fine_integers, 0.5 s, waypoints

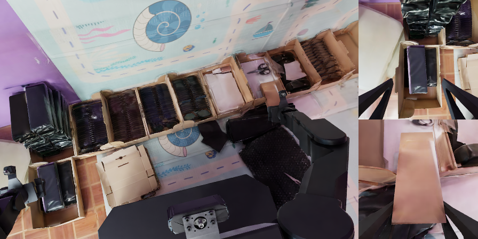R 463 -527 67, 60 -12 -79, -10 -99 8, 66. L 338 526 219, 50 1 -87, 4 -100 1, 86. Camera 96 30 1182, 35 -9 -93, -24 -97 0
46275,-52680,6658,28747,-1079,9682,6588,33803,52582,21911,-30319,-580,-8153,8593

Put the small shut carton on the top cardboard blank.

46099,-52669,8015,28654,-1129,9641,5686,33769,52755,22049,-30256,-620,-8188,8640
